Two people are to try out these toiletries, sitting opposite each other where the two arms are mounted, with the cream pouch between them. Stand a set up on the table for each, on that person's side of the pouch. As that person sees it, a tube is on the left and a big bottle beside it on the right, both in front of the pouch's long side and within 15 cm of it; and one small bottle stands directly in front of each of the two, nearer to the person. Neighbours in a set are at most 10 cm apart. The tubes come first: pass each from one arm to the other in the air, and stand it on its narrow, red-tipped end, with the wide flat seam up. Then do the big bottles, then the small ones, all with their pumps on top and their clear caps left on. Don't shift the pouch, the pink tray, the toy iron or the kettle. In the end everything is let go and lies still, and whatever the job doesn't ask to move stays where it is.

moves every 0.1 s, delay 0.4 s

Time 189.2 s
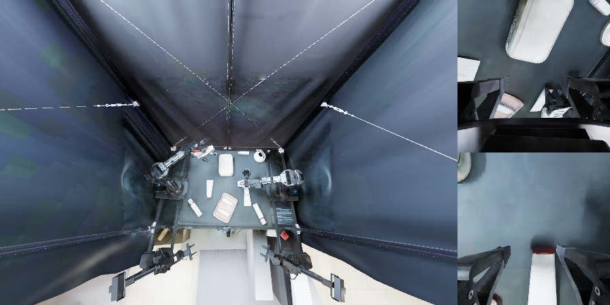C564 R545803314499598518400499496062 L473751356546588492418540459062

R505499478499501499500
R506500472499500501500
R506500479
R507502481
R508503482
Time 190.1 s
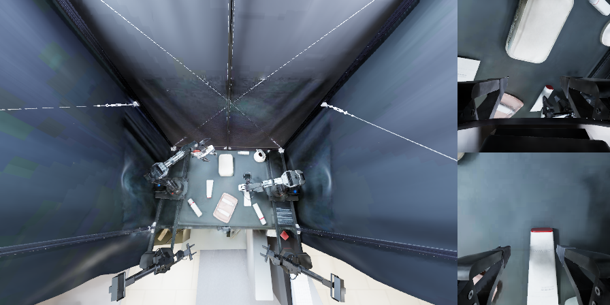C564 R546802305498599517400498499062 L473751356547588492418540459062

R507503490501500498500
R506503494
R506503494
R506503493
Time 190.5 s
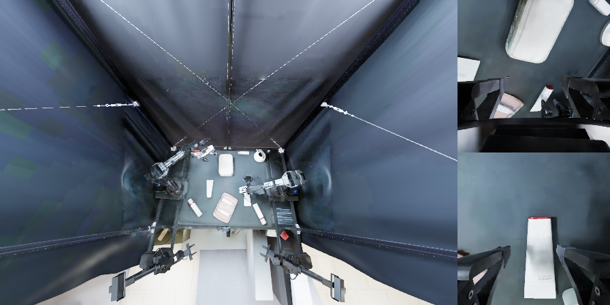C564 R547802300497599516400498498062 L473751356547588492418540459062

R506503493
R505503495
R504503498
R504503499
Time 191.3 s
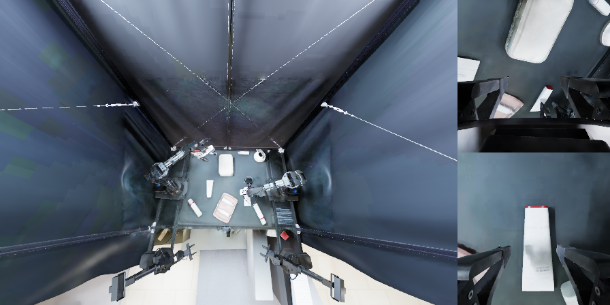C564 R548802296498599516400498499062 L473751356547588492418540459062

R503503500
R503503500
hold
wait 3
R500508500
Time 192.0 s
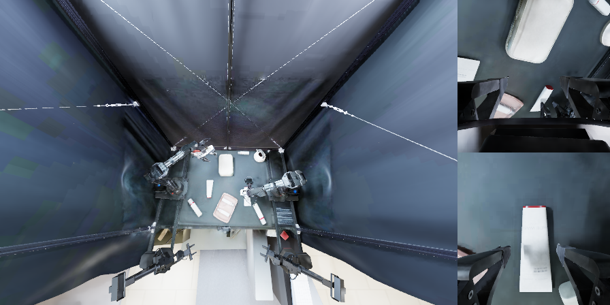C564 R549802296499599517400499498062 L473751356547588492418540459062

R500516500501500500500
R500523500
R500525499
R500520499
R500515500
R500508500
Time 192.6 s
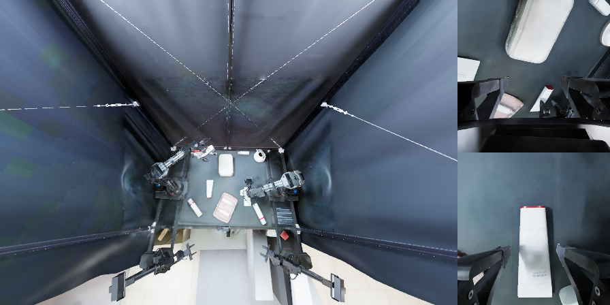C564 R550806296500598517400500499062 L473751356547588492418540459062

R500504500
hold
hold
R500500500500500500460
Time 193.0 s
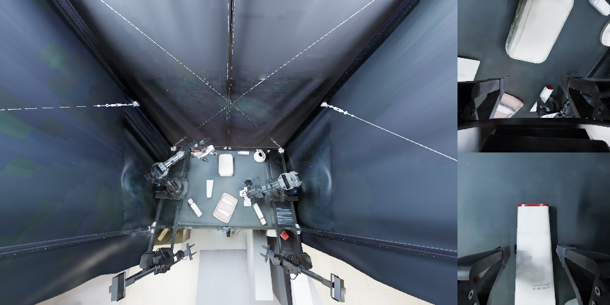C564 R550812296500598518400500498062 L473751356547588492418540459062

R499500499500500500460
R500500500500500500460
R500500499500500500460
R500500500500500500460
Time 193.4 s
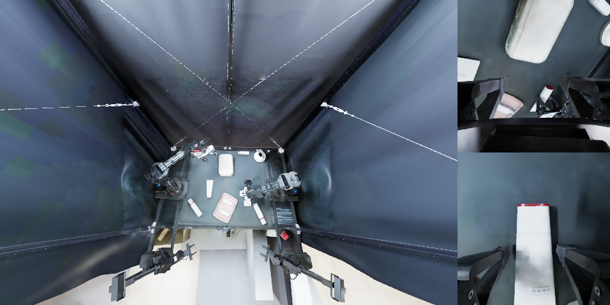C564 R550813296499598518400500498055 L473751356547588492418540459062

R500500500500500500460
hold
hold
R499493501499501500490
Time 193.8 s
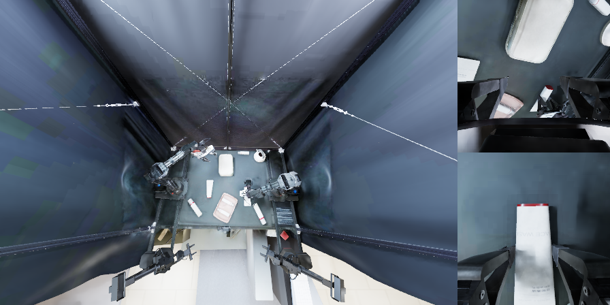C564 R550813296499598518400500498047 L473751356547588492418540459062

R498487501
R487481508497505501490
R475478516495508503490
R468477523493512504490
R467477526492513504490
R467478528491514505490
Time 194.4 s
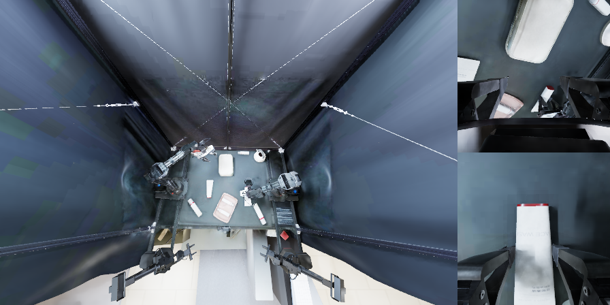C564 R550812296501599517400502499047 L473751356547588492418540459062

R468478528490514506490
R468479529490514507490
R468479529489514507490
R467479529488515508490
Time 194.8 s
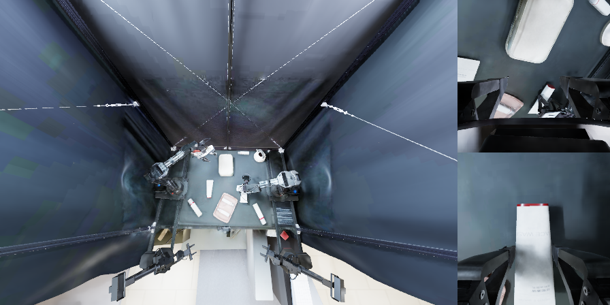C564 R543806302501599510400500510047 L473751356547588492418540459062

R467478529488515509490
R466478530488515510490
R466478530487515511490
R466478531487516512490
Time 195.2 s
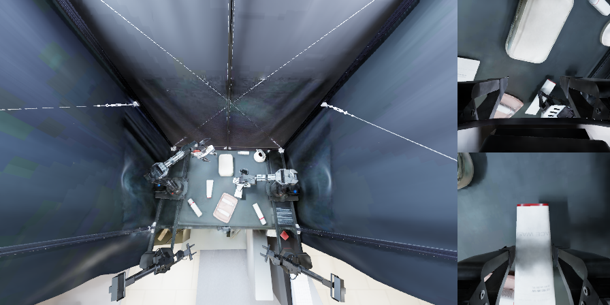C564 R532800312496600497404497528047 L473751356547588492418540459062

R466478531487516512490
R466477532487516512490
R466478532486516513490
R465478533486516513490
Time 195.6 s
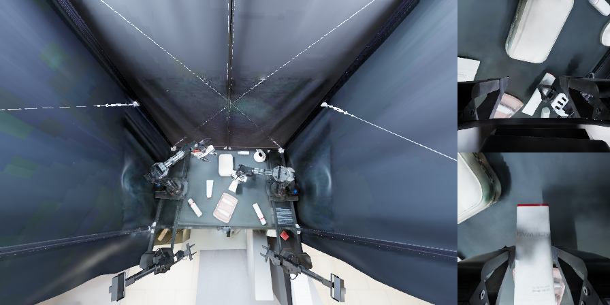C564 R522795321485597483411495546047 L473751356547588492418540459062

R466478534486516513490
R466478534486516513490
R466478535486516514490
R467477535486515515490
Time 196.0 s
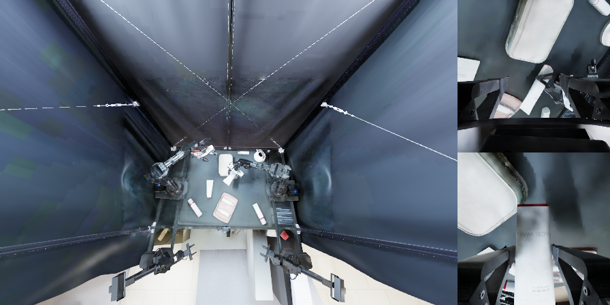C564 R512791330471591471423495563047 L473751356547588492418540459062

R468477534487514515490
R478480526491509511490
R481480523493508511490
R481480521494507511490
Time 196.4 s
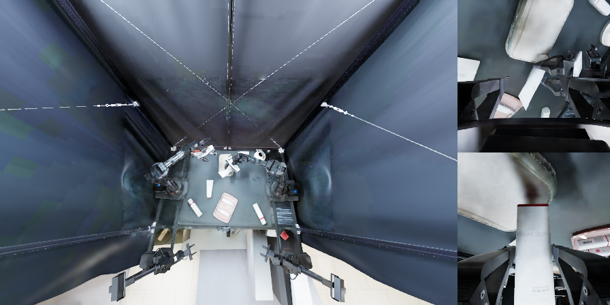C564 R502788340454580462437500577047 L473751356547588492418540459062

R482480522495508511490
R484480521497507510490
R486480519498506510490
R488481517499505509490
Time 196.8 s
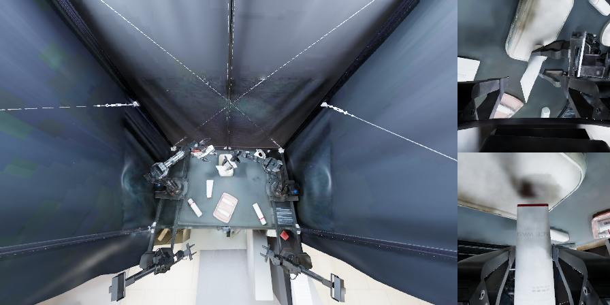C564 R494786347442570458446505584047 L473751356547588492418540459062

R489482516499505508490
R492482514500504507490
R492482514501504507490
R492481515501504507490
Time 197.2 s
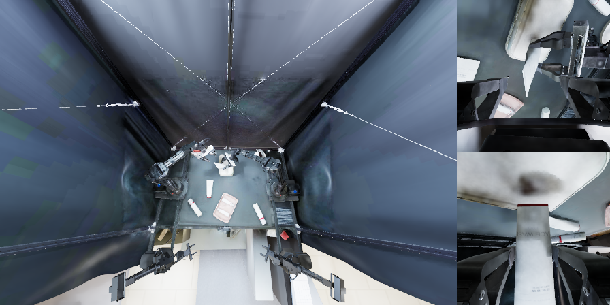C564 R490785351435563458451507587047 L473751356547588492418540459062

R491481516500504508490
R493482513501503507490
R495482511501503505490
R496482509502502504490
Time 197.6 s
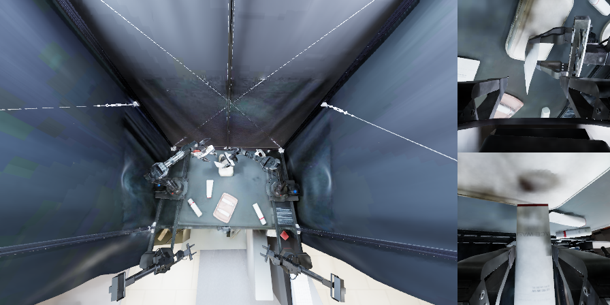C564 R488785353431560459453507588047 L473751356547588492418540459062

R497483509502502504490
R497483508502502504490
R497483508501501504490
R498485507501501504490
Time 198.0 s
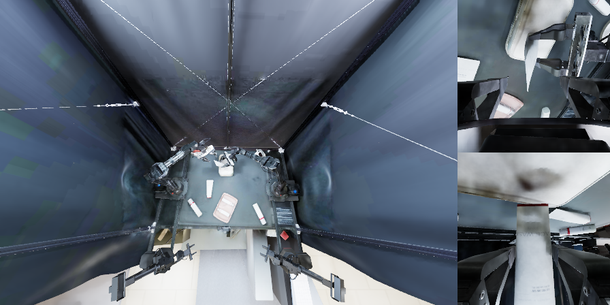C564 R487784354429558460455507589047 L473751356547588492418540459062

R499488505501501503490
R500491502
R499493500
R500496500
hold
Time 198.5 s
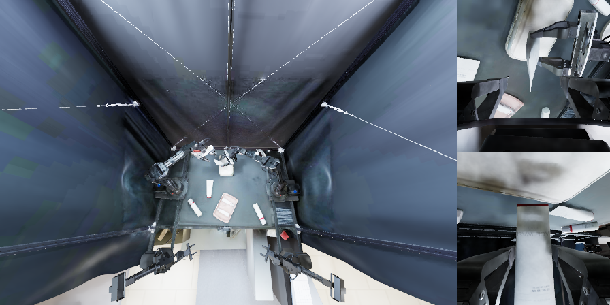C564 R486782356427557461456506590047 L473751356547588492418540459062

hold
hold
hold
hold
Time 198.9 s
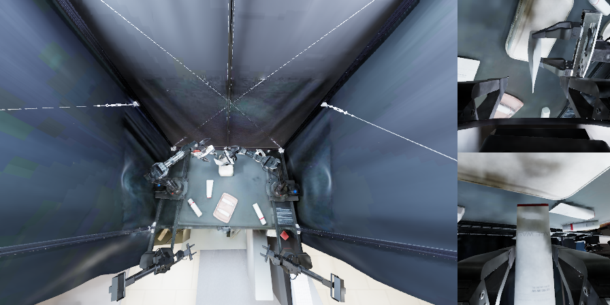C564 R486781357427556461456505590047 L473751356547588492418540459062

L505509500
L510519500
L516530498500500499500
L519538497
L519538496
L518536496
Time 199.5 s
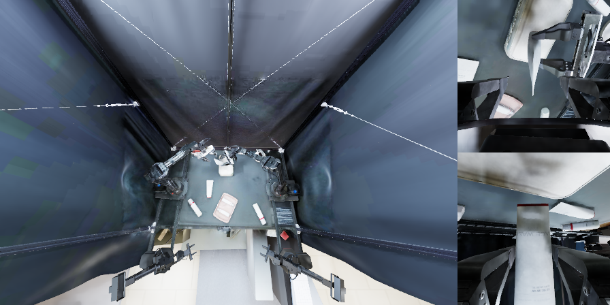C564 R486780357427556462456504590047 L474751356547588493418540458062

L514529497
L511524497
L507517497
L505513497
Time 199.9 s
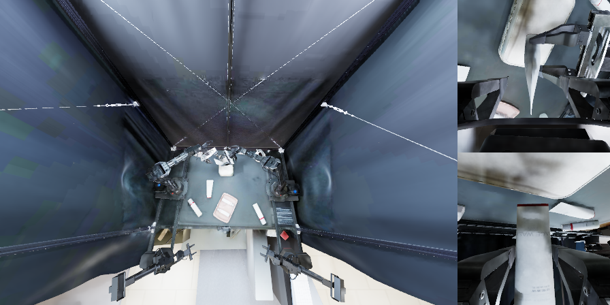C564 R486780357427556462456504590047 L480761356549587494420542458062

L503510498499501501460
L502508498499501501460
L501507498499501501460
L500508498499501502472
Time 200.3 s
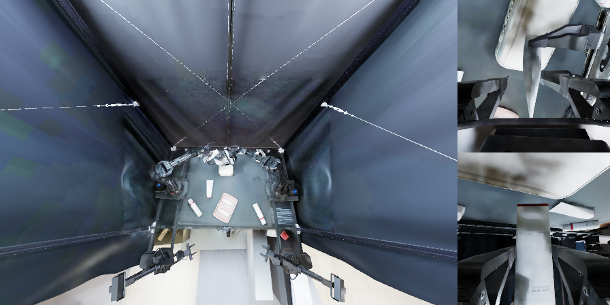C564 R486780357427556462456504590047 L483767356549587494420542458062

L501506497499501501482
R498500498 L501506497499501501482
R498500499 L501505497499501501482
R498498498 L501504498
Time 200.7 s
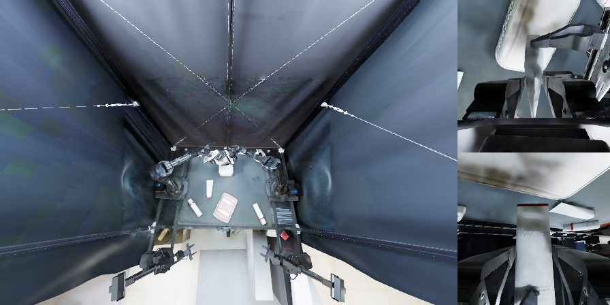C564 R487780357427556462456504590047 L483768356548587494420542458019

R499498499 L501504498
R499499499 L501504498
R498499499 L500504497
R498499499499500501515 L500504497
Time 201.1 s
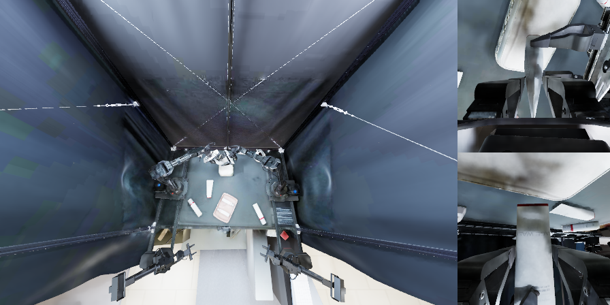C564 R487781357427557462456504590047 L483768356549587493420542457019

R498499499500500500515 L500504497
R498498499500500501512 L500504497
R501503499
R502502499
R502503499
R502502499
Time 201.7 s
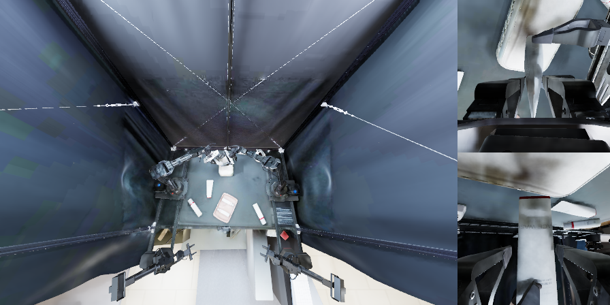C564 R486780357426555462457505590060 L483770355548588492419540458019

R501502500
L500498502
R506497502 L497499503501501502490
R511493505 L493500505500501504490
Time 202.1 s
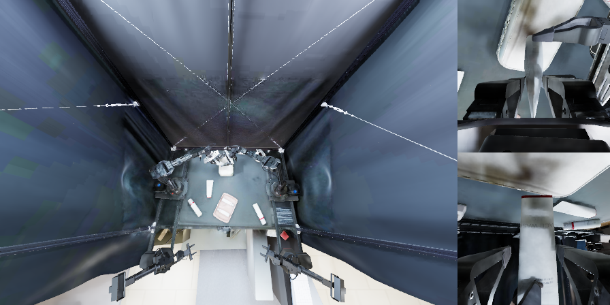C564 R486780357426555462457504590060 L483770355548588492419540458019

R519487504498503496500 L490501509500501507490
R524483502495506493500 L488501513500501508490
R528481496493510488500 L485503517499501510490
R530481490492512485500 L484505519498500512490
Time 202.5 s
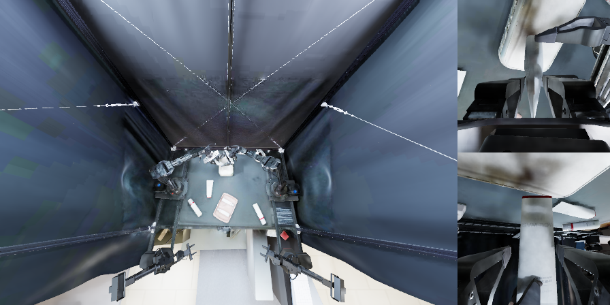C564 R487779357426556462456503590060 L483770354546588491418539458019

R529482485493511483500 L484509519498500513490
R529483482493510481500 L484511519497500513490
R527484479493509480500 L486514517496500513490
R527485478494508479500 L488515516496500512490
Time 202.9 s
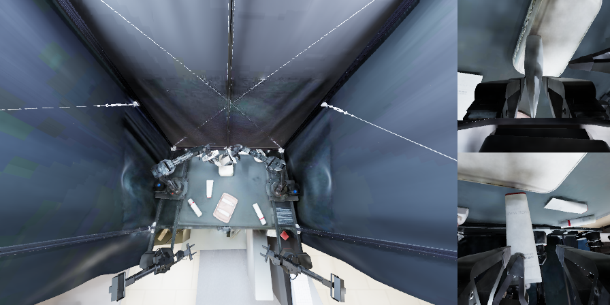C564 R494772356429560464463512592060 L478772357535593488412528461019

R526484479495508480500 L491515514497500511490
R524485482496507481500 L494513513498500509490
R516490488498505487500 L496508510499499506490
R513493490498504490500 L497506508499499505490
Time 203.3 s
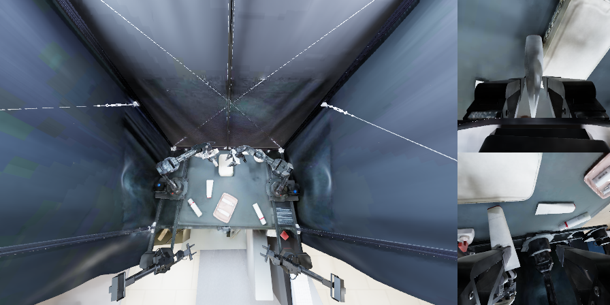C564 R502764350437570467478524595060 L473776361522596484409514462019

R512493492498505490500 L498505508499498505490
R511493491498506491500 L498506508500498505490
R509495492498505492500 L498505507500498504490
R508497494499505493500 L499503506500499503490
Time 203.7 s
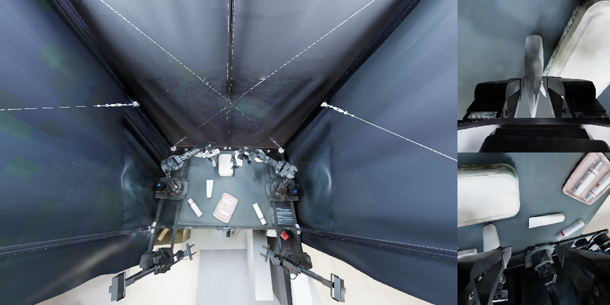C564 R511758343450581468492532594060 L471782364510597480407502464019

R506499496499504494500 L499503505
R505499497499504495500 L500502505
R503501498499503496500 L500500504501498501490
R502500498499503496500 L500500504
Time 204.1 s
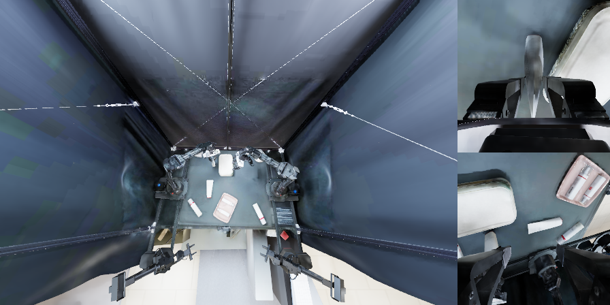C564 R515754339457585470501534594060 L470785365504597478407496464019

R503500498499504496500 L500501504501498501490
R503500497499504496500 L500502504
R502502499499503497500 L500501504
R501504500499502498500 L500499503
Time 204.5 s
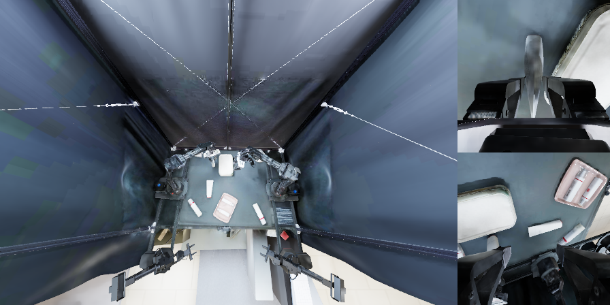C564 R517752338459587471505534594060 L470786365503597477407494464019

R500505502 L500499503
R499506502 L500499503
R499507501498501498500 L500499503
R499507501498501498500 L500498502
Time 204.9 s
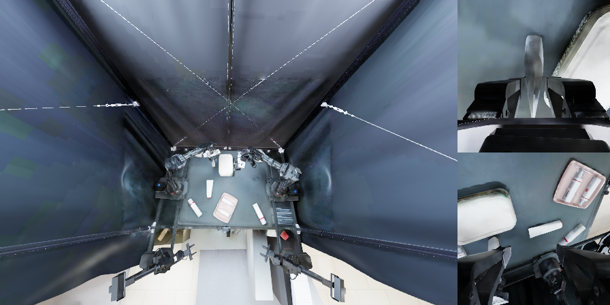C564 R518751337461588472509533594060 L470787365503597477407494464019

R499507502 L500498502
R500505502 L500499502
R500504501
hold
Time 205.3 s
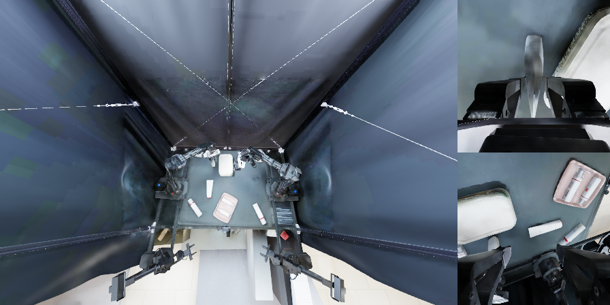C564 R518750337460588473509533594060 L470787366502597478407494463019

hold
hold
hold
hold
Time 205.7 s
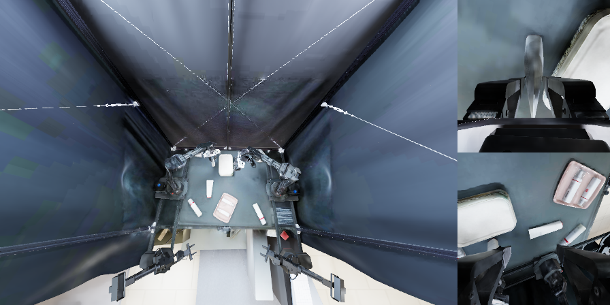C564 R518752337461588472510534593060 L470787366503598478407494463019

L500502500
L500504501
L500505501
L499506501
L499505500
L498504499
L498504498
L498503498
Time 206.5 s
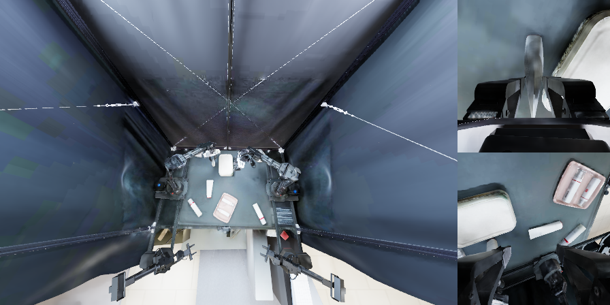C564 R518752337461588472510534593060 L470787367503598478408494462019

L498503498499500501540
L498503498499500501540
L498503498499500501535
L498503498499500501515
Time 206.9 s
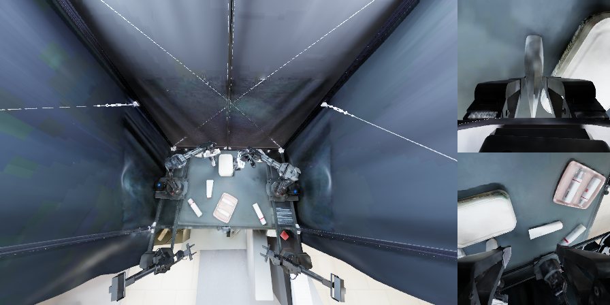C564 R518752337461588472510534593060 L470788367503598479408495462019

L499502499
hold
hold
hold
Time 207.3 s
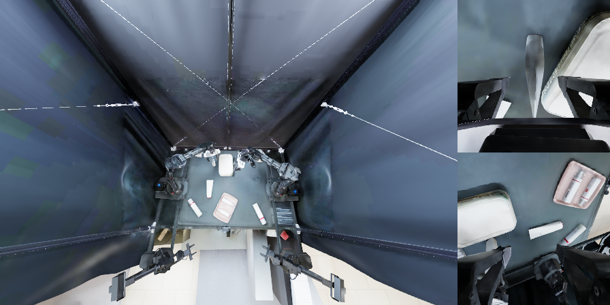C564 R518752337461588472510534593060 L470788367503598478408494462059

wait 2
L500492501
L499485503
L500473507
L501464509
L506464499503502497500
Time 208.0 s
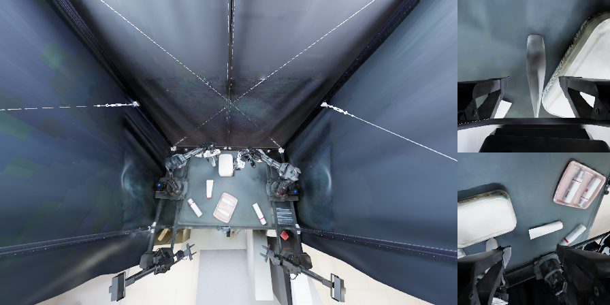C564 R518752337461588472510534593060 L470788366502597478408494462060

L510467489506503497500
L514472476509506496500
L517477465510509495500
L513484458509510495500
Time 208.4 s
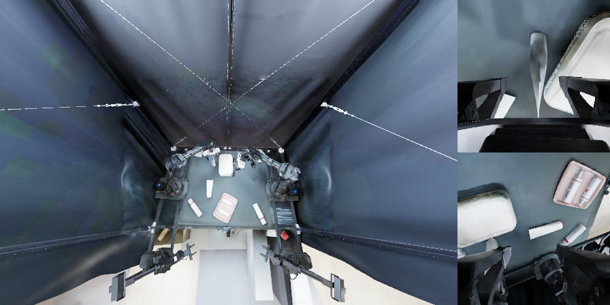C564 R518752337461588472510534593060 L469782368501597476408492463060

L508490457508510496500
L504495457507510497500
L502498458506509498500
L499502458505509499500
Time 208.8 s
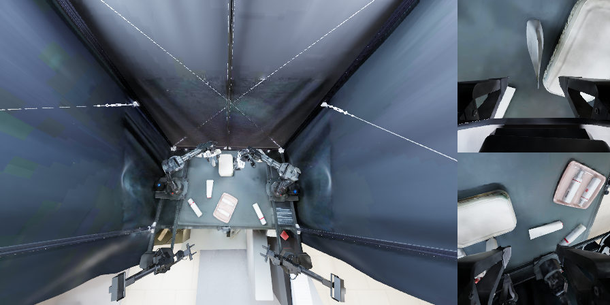C564 R518752337461588472510534593060 L472776362502598483406496467060

L496505459505508499500
L494508460505508500500
L494510461504508500500
L493511462503507500500
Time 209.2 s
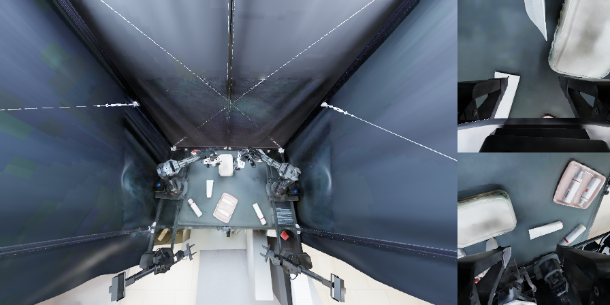C564 R518752337461588472510534593060 L474776345503599490402501479060

L492513462503507500500
L491515463503506500500
L490516463503506500500
L490517464502505500500
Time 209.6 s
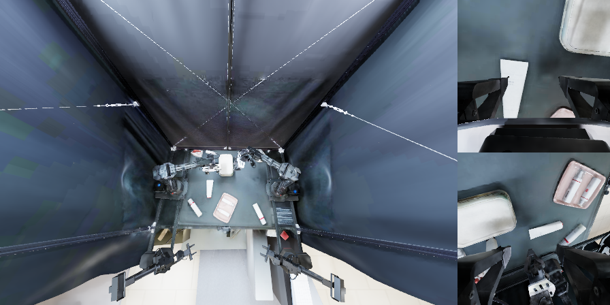C564 R518752337461588472510534593060 L472780331501600494401500488060

L490518464502505500500
L491519465502504500500
L491518467501503500500
L493513478501503499500
